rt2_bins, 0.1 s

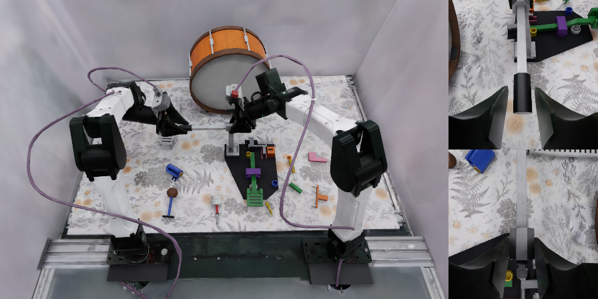R 379 12 159, 2 86 -51, 100 -2 0, 28. L 382 173 155, -2 -97 -24, -100 2 -2, 33. Camera -126 23 853, 51 2 -86, 0 -100 -2

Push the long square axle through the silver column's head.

0 128 128 128 128 128 128 255 128 128 128 128 128 128 158
